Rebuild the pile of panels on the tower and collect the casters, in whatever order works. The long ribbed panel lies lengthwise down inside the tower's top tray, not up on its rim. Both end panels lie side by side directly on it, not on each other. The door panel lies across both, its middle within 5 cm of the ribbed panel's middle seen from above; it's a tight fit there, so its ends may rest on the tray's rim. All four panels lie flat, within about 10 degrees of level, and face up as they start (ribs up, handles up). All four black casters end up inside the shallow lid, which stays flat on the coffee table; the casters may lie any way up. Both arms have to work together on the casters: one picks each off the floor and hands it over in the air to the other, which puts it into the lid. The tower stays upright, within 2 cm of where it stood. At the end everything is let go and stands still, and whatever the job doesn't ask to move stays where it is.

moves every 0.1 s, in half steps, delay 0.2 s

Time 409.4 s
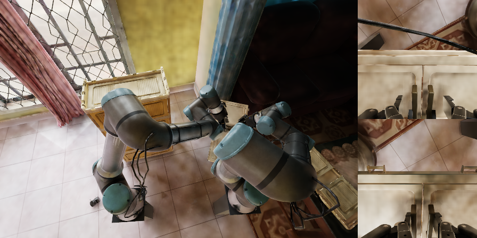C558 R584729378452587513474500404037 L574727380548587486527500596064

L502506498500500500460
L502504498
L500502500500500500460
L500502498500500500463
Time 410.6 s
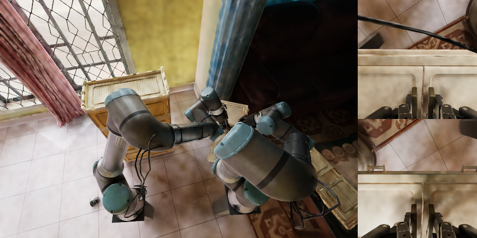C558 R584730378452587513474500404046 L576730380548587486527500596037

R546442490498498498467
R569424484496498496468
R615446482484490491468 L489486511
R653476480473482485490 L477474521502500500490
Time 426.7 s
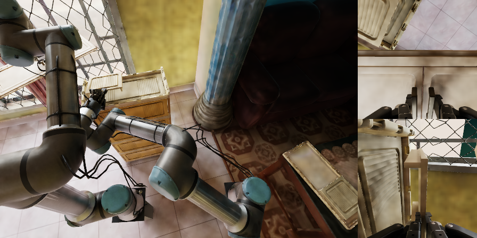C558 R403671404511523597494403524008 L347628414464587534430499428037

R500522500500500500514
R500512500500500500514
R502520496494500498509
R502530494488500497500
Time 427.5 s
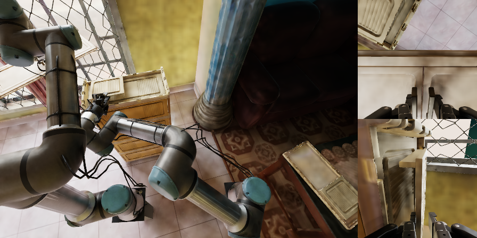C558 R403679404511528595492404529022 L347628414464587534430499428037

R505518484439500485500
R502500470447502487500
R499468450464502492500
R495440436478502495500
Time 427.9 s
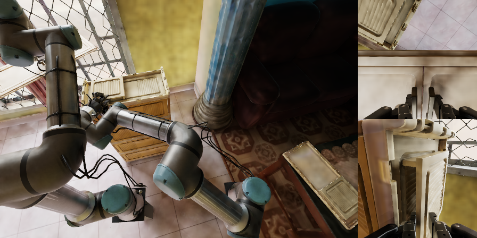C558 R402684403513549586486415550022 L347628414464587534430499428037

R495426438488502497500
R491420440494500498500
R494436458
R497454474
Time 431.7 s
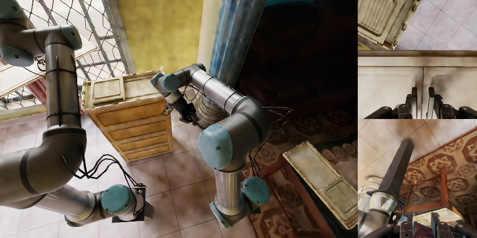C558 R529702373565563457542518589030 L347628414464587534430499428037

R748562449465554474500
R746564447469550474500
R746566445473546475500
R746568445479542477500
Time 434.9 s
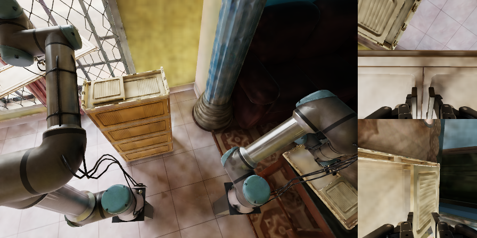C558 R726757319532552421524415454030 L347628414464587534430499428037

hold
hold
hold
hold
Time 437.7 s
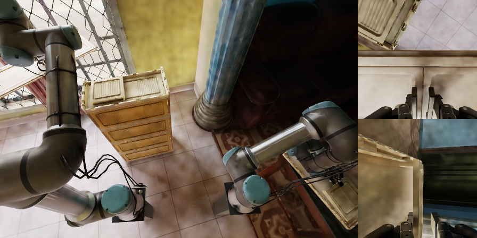C558 R732761304538526411512403477025 L347628414464587534430499428037

R500442504498498500492
R500416504500498500492
R500398504500498500492
R500416502
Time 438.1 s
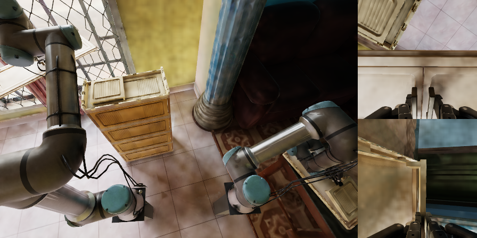C558 R732758304538524411511403479009 L347628414464587534430499428037

R498440502
R498466502
R498482502
R498490502
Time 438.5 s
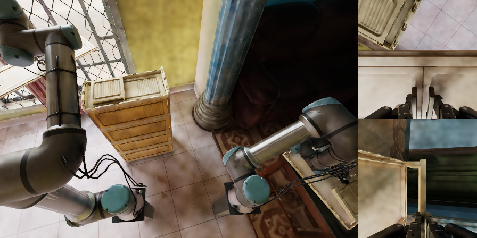C558 R732748304538524411511403479009 L347628414464587534430499428037

R500494502
R500496502
hold
hold
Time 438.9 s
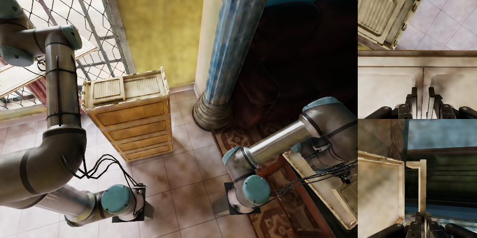C558 R732746304539524411511403479009 L347628414464587534430499428037

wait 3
R487496513500498500492
R471490526500494500492
R439476555498486500492
R412464583498478500492
R380450610498468498492
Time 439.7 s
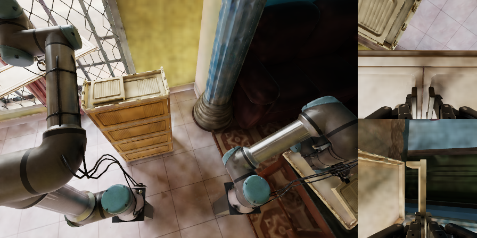C558 R731746306540524411512403479009 L347628414464587534430499428037

R354440630498462498492
R337434641500454498492
R325430647500450498492
R319428647500444500492
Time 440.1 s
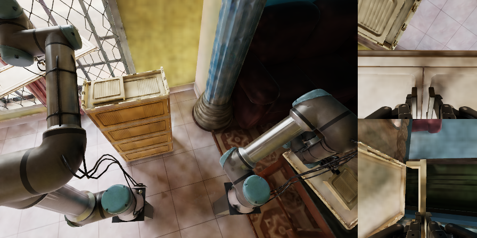C558 R718741318550523416514403481009 L347628414464587534430499428037

R315426648500442500492
R313424646500438500492
R311424644500436500492
R309422640500434500492
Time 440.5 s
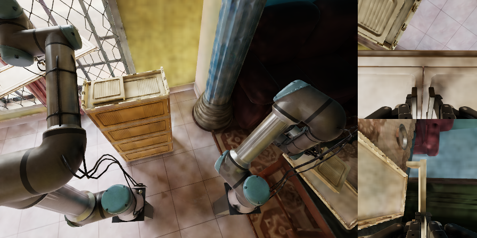C558 R697732336567523430518403485009 L347628414464587534430499428037

R307422638500432500492
R305422634500428500492
R300420630500426500492
R298420627500426500492
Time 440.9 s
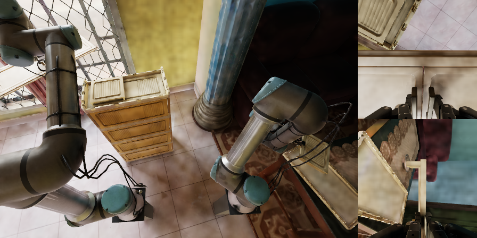C558 R674722354584523451521403490009 L347628414464587534430499428037

R296418623500424500492
R294418619500424500492
R292416615500424500492
R287416611500424500492
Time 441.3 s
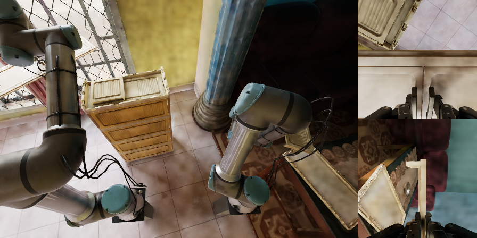C558 R650713370595523479523403497009 L347628414464587534430499428037

R285414607500424500492
R283414601500424500492
R281412597502426500492
R278412592502426500492
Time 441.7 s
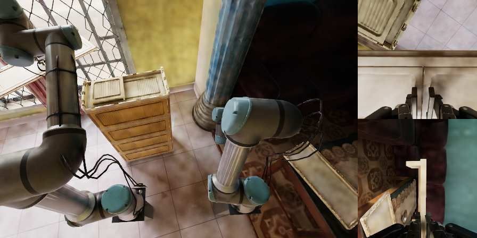C558 R625703384597523510523403505009 L347628414464587534430499428037

R276412586502428500492
R274410580500428500492
R272410576500428500492
R269410570502430498492
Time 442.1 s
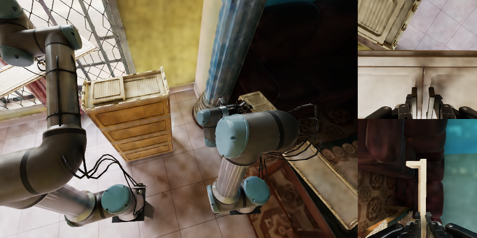C558 R595691397587523542520403512009 L347628414464587534430499428037

R267410564502432498492
R265410558502432498492
R264412554502434498492
R262412548504434498492
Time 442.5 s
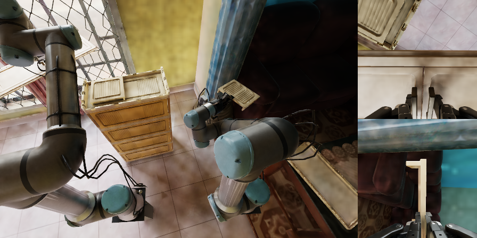C558 R571682405574523563516403517009 L347628414464587534430499428037

R262414544504436498492
R258418541506436498492
R258422537506438500492
R253428531506438502492
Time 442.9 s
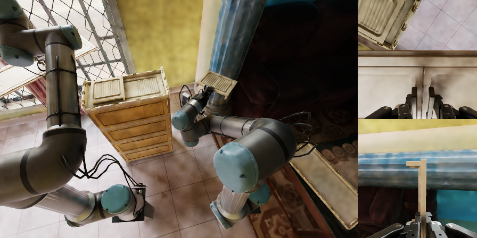C558 R542671411554522582510402519009 L347628414464587534430499428037

R253434527508440504492
R249446523506440506492
R247454519506440506492
R246472515502440504492
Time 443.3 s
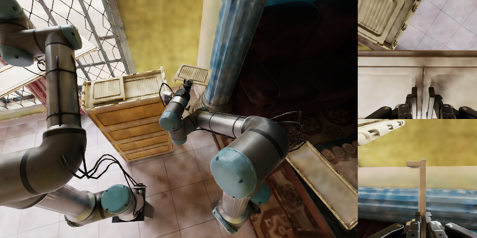C558 R509662416528519594505402519009 L347628414464587534430499428037

R244486513498440502492
R258504508494444498492
R270518508492446494492
R312524504490456493492
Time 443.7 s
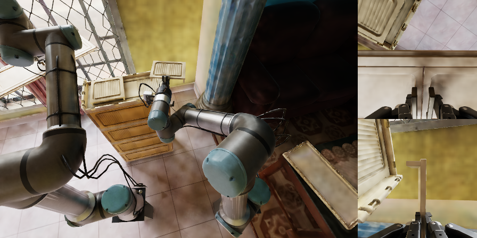C558 R482659417506519598503402519009 L347628414464587534430499428037

R350526502490466493492
R400520501494478494492
R440514501496486496492
R468508502498492498492
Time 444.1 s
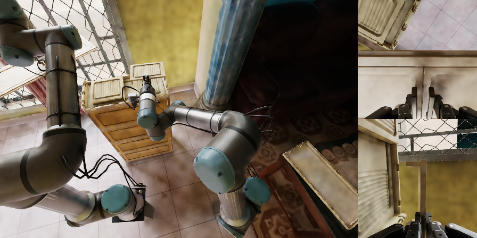C558 R459661418488523597496403523009 L347628414464587534430499428037

R484504501
R492502500
R496502500
hold
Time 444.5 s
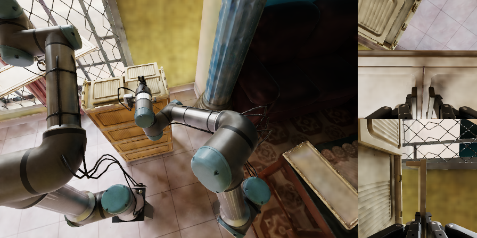C558 R453662418484524596494403524009 L347628414464587534430499428037

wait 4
R500520500
R498538500
R496564500
R494584498
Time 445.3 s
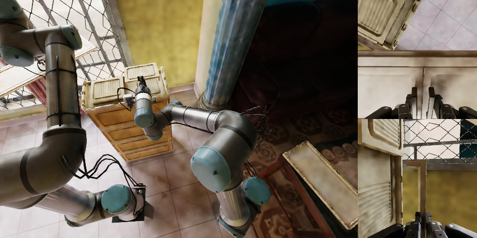C558 R453663418483524596494403524009 L347628414464587534430499428037

R494582498
R496576498
R498554498500500500514
R500536498500500500514
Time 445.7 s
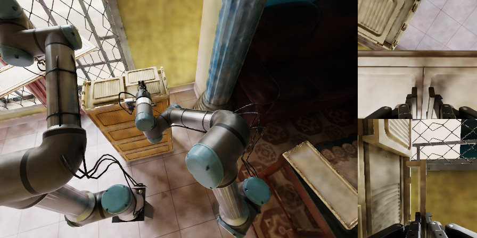C558 R452672418483524596494403524009 L347628414464587534430499428037

R502520500500500500514
R502512500500500500514
R502520496494500498509
R504530494488500497500
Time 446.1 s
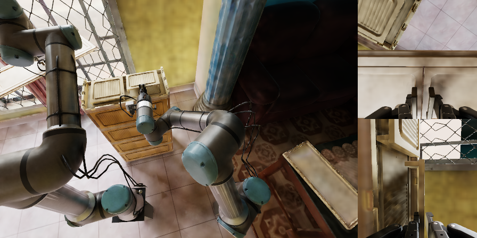C558 R452676418483524596494403523018 L347628414464587534430499428037

R504540492472500493500
R504542492455500488500
R504540494443500487500
R506540496435500483500
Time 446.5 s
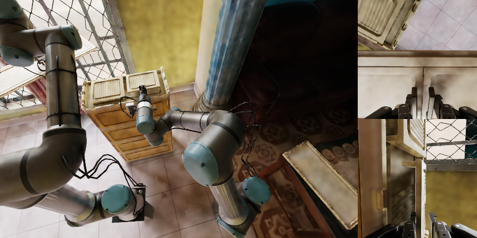C558 R452680417483530594492404529022 L347628414464587534430499428037

R507520482441500485500
R510502467449500487500
R513468449464502492500
R515440435478502495500
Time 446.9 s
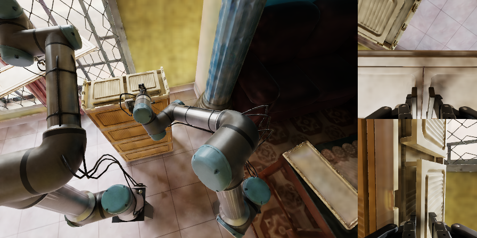C558 R452685417486553584486415551022 L347628414464587534430499428037

R513426439488502499500
R509420443
R508438460
R505456476
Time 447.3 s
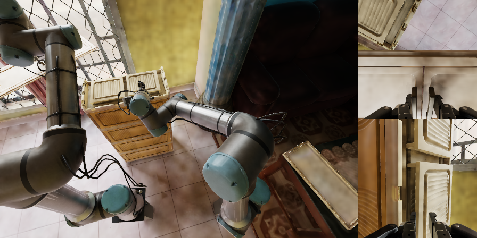C558 R453680410488563577484422561022 L347628414464587534430499428037

R503472486
R502484494
R502490496
R502492498
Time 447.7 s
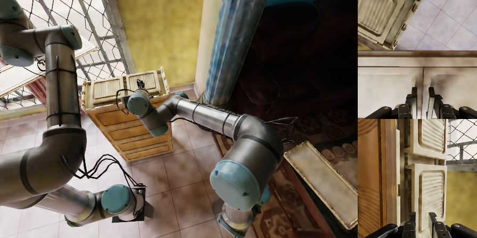C558 R454674406488563577484423561022 L347628414464587534430499428037

R502494498
R500496500
hold
hold
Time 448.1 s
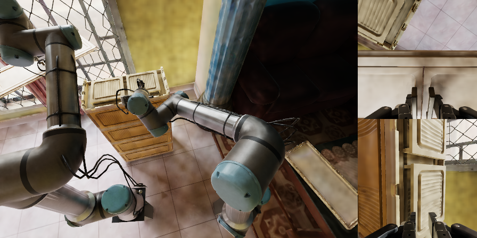C558 R454673406488563577484423561022 L347628414464587534430499428037

hold
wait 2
R513512489494500502540 L518510503500504500490
R527522477488502507540 L536518506500506498490
R557548449473506513540 L579538514500514498490
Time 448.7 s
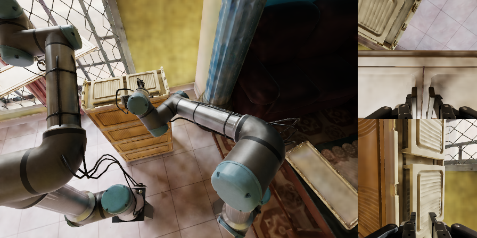C558 R454673406488563577485422561022 L347628414464587534430499428037

R586570427461512520540 L615552520500520500490
R614604412445518527536 L651570524502526500490
R633632405434524531521 L674582527502532500490
R644660414424526532507 L688590524502536500490
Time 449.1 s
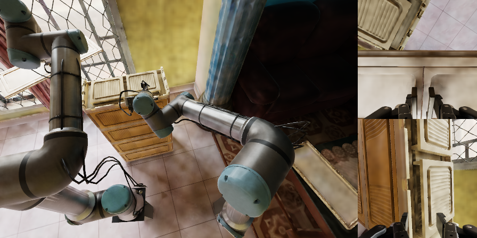C558 R459677401486569571490428568054 L355632416466587536427500432037

R648680424418528532506 L693594524500538500490
R647692440412530535500 L697596520500542500490
R644700453410532537500 L699598518500544500490
R642702463410534541500 L699600514500544500490
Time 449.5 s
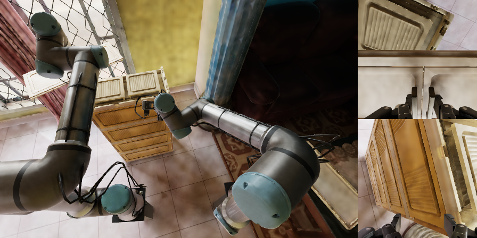C558 R476696391482585549505451587068 L377643419471587541418500443037

R643702469410538545500 L699602510500546500490
R643700473412542551500 L693604506500544500490
R645700475415546554500 L686604502500542500490
R649694474421552560500 L654590500500534500490
